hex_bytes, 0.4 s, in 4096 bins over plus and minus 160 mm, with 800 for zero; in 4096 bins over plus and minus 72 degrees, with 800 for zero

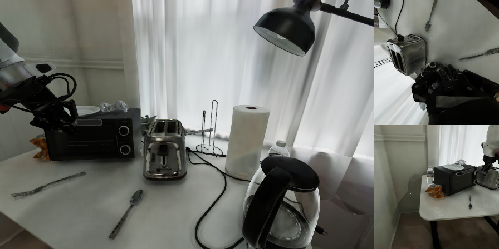R -372 202 470, 40 88 26, -87 46 -21, 18. Camera 416, 1 34 94, 100 -2 0

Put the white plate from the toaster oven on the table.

40DA91596977718640C92
